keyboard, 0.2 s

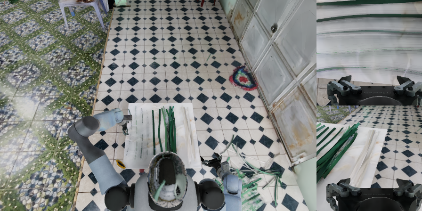R 359 1259 403, -24 60 76, 96 2 28, 103. L -234 1336 637, 13 98 14, 7 13 -99, 103. Camera 1385, 1 84 54, 100 -1 0

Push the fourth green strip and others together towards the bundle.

-
